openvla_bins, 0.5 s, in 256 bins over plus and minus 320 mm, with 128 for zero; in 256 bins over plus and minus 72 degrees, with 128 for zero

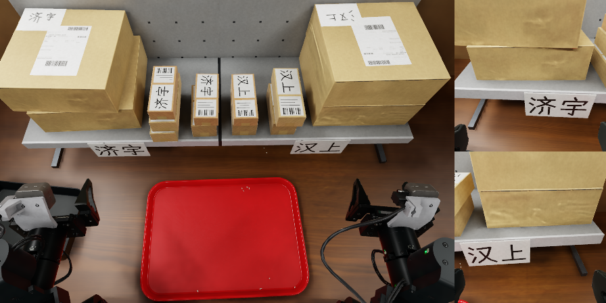R 301 70 566, 7 -77 64, 100 7 -2, 92. L -316 70 558, -10 -77 63, 100 -8 6, 93. Camera 784, 1 -46 -89

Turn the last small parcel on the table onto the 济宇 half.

done
